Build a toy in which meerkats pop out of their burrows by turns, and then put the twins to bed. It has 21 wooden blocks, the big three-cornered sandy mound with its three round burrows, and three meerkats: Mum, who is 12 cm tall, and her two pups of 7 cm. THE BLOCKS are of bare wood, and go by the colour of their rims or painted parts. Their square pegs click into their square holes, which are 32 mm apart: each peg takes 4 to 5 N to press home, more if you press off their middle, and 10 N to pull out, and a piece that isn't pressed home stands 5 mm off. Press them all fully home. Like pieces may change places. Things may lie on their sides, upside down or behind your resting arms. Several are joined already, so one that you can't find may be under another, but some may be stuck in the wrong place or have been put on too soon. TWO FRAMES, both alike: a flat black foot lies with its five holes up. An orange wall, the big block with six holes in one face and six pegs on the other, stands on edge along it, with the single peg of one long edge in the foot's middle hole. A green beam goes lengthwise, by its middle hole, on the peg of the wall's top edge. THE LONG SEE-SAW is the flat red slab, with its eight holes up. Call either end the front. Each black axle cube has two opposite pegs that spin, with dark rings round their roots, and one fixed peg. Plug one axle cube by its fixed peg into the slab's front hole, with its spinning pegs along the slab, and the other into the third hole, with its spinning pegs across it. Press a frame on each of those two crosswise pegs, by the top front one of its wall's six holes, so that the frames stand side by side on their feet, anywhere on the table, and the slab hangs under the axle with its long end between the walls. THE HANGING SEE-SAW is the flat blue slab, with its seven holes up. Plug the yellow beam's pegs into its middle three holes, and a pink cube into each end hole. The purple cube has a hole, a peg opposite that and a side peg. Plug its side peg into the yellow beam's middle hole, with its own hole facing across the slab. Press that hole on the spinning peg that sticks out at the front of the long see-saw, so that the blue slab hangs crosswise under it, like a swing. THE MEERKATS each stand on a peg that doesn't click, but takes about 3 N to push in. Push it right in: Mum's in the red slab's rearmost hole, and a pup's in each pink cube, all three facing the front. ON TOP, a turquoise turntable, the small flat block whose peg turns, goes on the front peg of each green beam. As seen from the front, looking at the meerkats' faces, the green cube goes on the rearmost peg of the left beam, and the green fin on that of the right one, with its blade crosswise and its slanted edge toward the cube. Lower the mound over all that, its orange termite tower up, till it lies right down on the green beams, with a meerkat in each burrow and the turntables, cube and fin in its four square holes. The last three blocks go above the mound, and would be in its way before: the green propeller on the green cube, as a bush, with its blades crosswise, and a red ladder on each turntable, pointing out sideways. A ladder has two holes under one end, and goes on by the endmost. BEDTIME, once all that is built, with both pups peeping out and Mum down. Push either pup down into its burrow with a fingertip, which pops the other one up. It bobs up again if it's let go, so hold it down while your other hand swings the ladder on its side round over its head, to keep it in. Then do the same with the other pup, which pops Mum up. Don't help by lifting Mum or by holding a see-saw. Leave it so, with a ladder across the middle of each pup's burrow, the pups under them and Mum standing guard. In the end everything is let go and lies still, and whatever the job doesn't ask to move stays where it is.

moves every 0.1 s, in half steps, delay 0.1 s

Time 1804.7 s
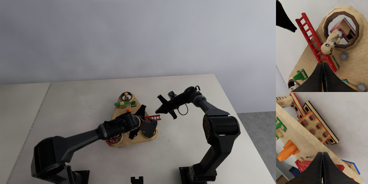C553 R525688358430571502560561448000 L505670333524587543461549422000

L509508504
L506512505
L506518505
L505522504
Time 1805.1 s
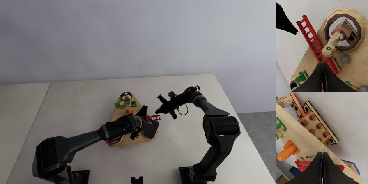C553 R525688358430571502560561448000 L506671334524586544460550424000

L505518504
L503510502
L503506502
L503504502
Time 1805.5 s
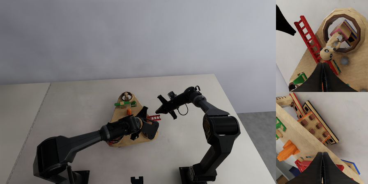C553 R525688358430571502560561448000 L506673334524586544460550424000

L503504502
L502504504
L502504504
L502504504
L502504504
L502504504
L500504503
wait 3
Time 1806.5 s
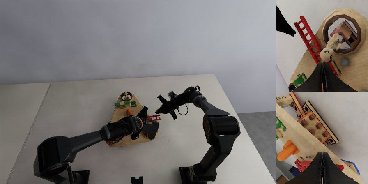C553 R525688358430571502560561448000 L506673334524586544460551424000

hold
R505502489501504498500 L502514501
R512506477501508498500 L505528504
R513504472504510498500 L508536503499498502500
R514498478507512497500 L509540501
R511494485508510499500 L511536495
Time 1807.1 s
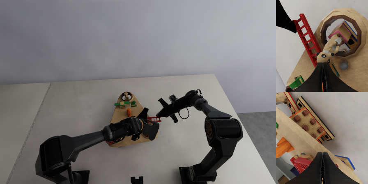C553 R526690353430571502559559445000 L507678334524587544460550423000

R510494490507508497500 L517532487
R507494497507506497500 L519532484
R505494504506506499500 L519534484
R504494508506504499500 L519536487
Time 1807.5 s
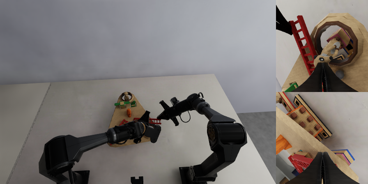C553 R527690349430571504557559443000 L509683333523587544461550423000

R505494511506504499500 L518536488
R505494511507502497500 L513526492
R503494510507502497500 L509524494
R503494510507502497500 L508520496
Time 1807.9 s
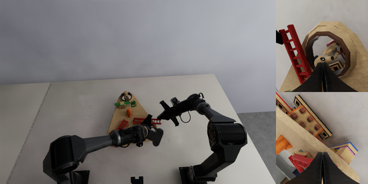C553 R527690349430571505557560443000 L512688331523587544461550423000

R503494510507502497500 L508520496
R503494510507502497500 L505520496
R503494510507504497500 L505518496
R504496508 L505520496
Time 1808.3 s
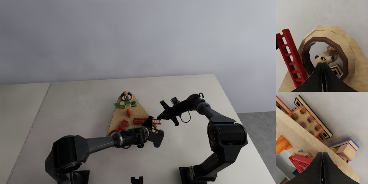C553 R527690350430571506557560443000 L513690330524586544461550423000

R502498504 L505518496
L502512497
L501508498
L498504499
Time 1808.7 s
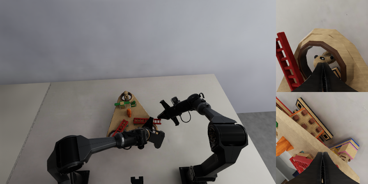C553 R528689350431572507556560444000 L514693330524586545461550423000

L498504499
hold
hold
hold
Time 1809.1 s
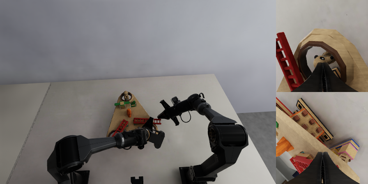C553 R528689350431572508556561444000 L514693330524586545461550423000

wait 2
R500500483500504500500
R500500466500508500500
R500500456500512500500
R499500453500514500500
R497500453500514500500
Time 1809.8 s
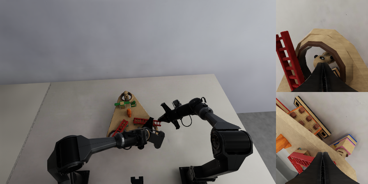C553 R528689345431572512554561442000 L514693330523586544461550423000

R492502453499514502500
R492502460499512502500
R492502467499510502500
R491500471497510500500 L494492488498500499500
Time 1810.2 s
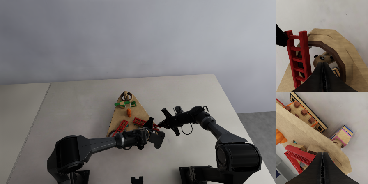C553 R527689337432571517549561438000 L514693330523586544461550423000

R489500470497510500500 L488484476
R492500480497506500500 L490484480
R493502485497504500500 L491472481
R494502488500504500500 L493462485
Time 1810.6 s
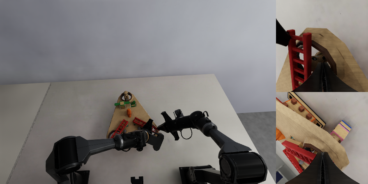C553 R526689333433572520547561436000 L512693328523587544459549423000

R492502487 L492460484
R495500489 L494468488
R496500495 L495472489
L495472489
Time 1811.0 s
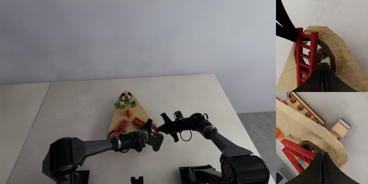C553 R525689332433571521546562436000 L511690326523587544460550423000

L495470489
L497468488
L497468488
L498472489
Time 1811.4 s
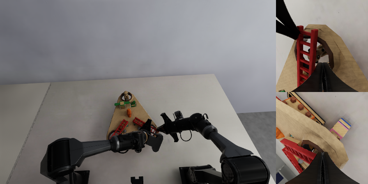C553 R525689332433571521546562436000 L511688325522587544460549423000

L500474493
L501478496
L502480497
L502480497
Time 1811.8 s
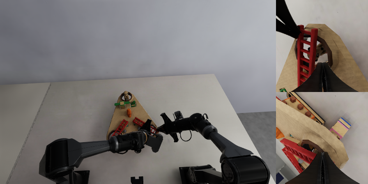C553 R525689331433571521546561436000 L510687324522587544460549423000

L502480497
L502480497
L502480497
L502480497
L504482498
L503488500
L503494500
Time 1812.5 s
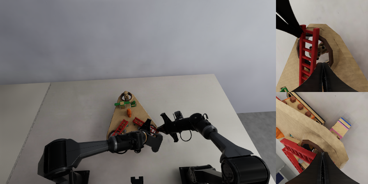C553 R525689331433571521546561436000 L510685324523587544460550423000

L503496500
L503496500
L503496500
L503496500
L503496500
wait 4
R503492502 L491496499497500500514
R505482506 L481492499494498498508
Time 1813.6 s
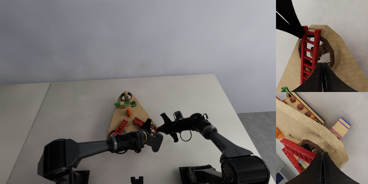C553 R525689331433571521545561435000 L510685324524587544460550423002

R509464511 L460484494488496496514
R511448515 L440480491485496494509
R513430519510496497518 L425478488483496493525
R512418524519496494518 L423478484483494493520
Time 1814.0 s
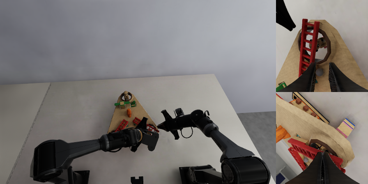C553 R526684334434572522545562435003 L505680322527588539463547420023

R512416524523494492512 L426478484485494494509
R510418520526494491523 L423480484489494495522
R508418516527494490522 L417480485492494497522
R508416513528494488510 L413480487494492498510
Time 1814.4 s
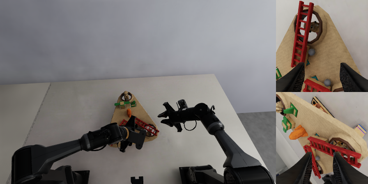C553 R528672339436571529548567443029 L495675320531589534468543416049

R509412511530494489521 L413484487497492500500
R510410507530496489521 L412488486499490502500
R511410505530496489510 L412490486499490502500
R513410499530498489500 L413494484500490503500
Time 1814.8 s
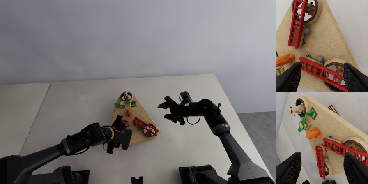C553 R529657342439568540553573457059 L479669317531588535473543414059

R513408495531498491500 L415498481500490503500
R513408492531498491500 L416500479500490503500
R513410482533496489500 L424504482500490503500
R515412472534496487500 L434508482500490503500
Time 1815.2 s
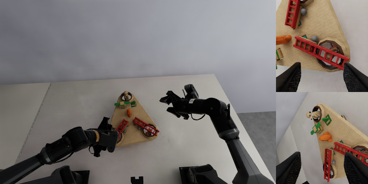C553 R530644342441564550557576469059 L467667315530588537477545414059

R514426471531496488500 L449512485499492504500
R514432456533492485500 L467512491499494504500
R514438443536486481500 L481512499
R513456455525490486500 L489510502
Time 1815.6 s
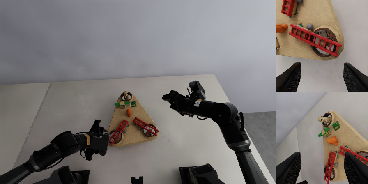C553 R532631337443557560563577487059 L459666311529587539480545413059

R512470449526486481500 L493510503
R510480441528482478500 L493510503
R514484429534476473500 L493510503
R521492426535476471500 L493510503
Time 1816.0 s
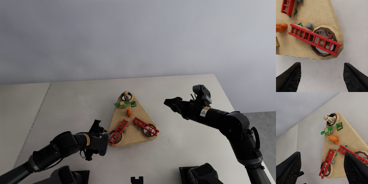C553 R532625328442552563570572504059 L458666311529587539480545413059

R525498427535476471500 L493510503
R529500429537478472500 L493510503
R532502435537478472500 L492510504
R532510439537478472500 L492510504
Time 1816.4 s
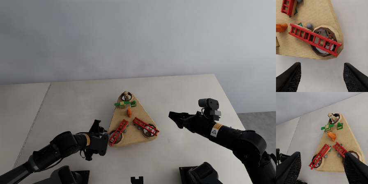C553 R535624316440547565575561525059 L458666311529587539480545413059

R532532449537478470500 L493510503
R529554459537478470500 L493510503
R520572480530482472500 L493510503
R512578497525486476500 L493510503
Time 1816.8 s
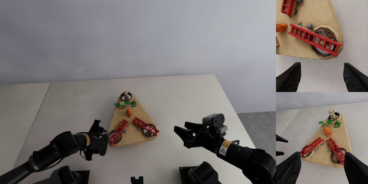C553 R540631306438544565578540548059 L458666311529587539480545413059

R505574506522488479500 L493510503
R500574510520488482500 L493510503
R496574512519490484500 L492510504
R495574514518490486500 L492510504
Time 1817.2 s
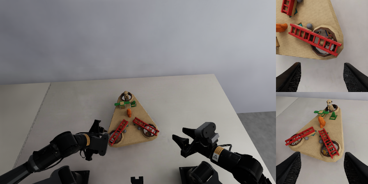C553 R540646306438546563578527557059 L458666311529587539480545413059

R496566512515490486500 L493510503
R497554508515492489500 L493510503
R499540509513494492500 L493510503
R500532507512496494500 L493510503
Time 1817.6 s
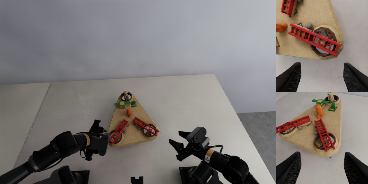C553 R540658307438549562576518562059 L458666311529587539480545413059

R498520506510496497500 L493510503
R499514504510498497500 L493510503
R499510504510498497500 L492510504
R501510506510498497500 L492510504
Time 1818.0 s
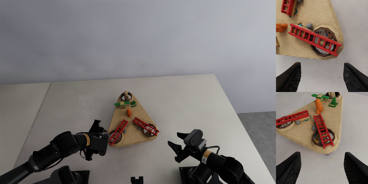C553 R539664308438549561575513565059 L458666311529587539480545413059

R499510504508498499500 L493510503
R499510504507498500500 L493510503
R499508504508498499500 L493510503
R499504504507498500500 L493510503
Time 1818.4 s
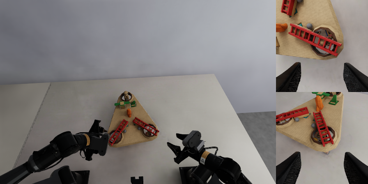C553 R539667308438549561574512566059 L458666311529587539480545413059

R501498506507500500500 L493510503
R502494504 L493510503
R502492504 L493510503
R502492504 L493510503
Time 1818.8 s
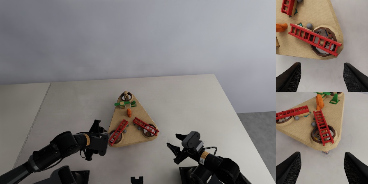C553 R539668308438549561574510567059 L458666311529587539480545413059

R500494503 L492510504
R500494503 L492510504
R500494503 L493510503
R502494504 L493510503
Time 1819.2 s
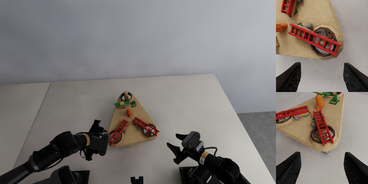C553 R539668308438549561574510567059 L458666311529587539480545413059

R502492504 L493510503
R500494503 L493510503
R502494504 L493510503
R500494503 L493510503
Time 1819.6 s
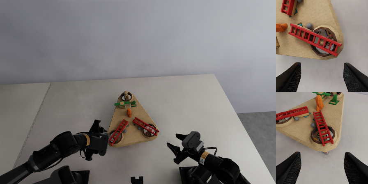C553 R539668308438549561574510567059 L458666311529587539480545413059

R500494503 L493510503
R500494503 L493510503
R500494503 L493510503
R500494503 L492510504
R500494503 L495508504
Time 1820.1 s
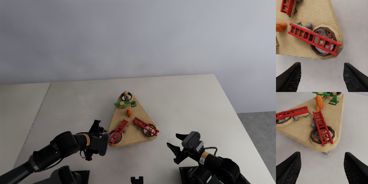C553 R539668308438549561574509567059 L458666311528588539480545413059

R500494503 L496508502
R500494503 L496508502
R500494503 L496506502
R500494503 L496506502
R500494503 L495506504
R500496503 L495506504
R502496501 L496506502
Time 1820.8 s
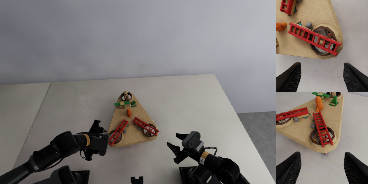C553 R539668308438548562574509567059 L458667311528588539481545413059

done
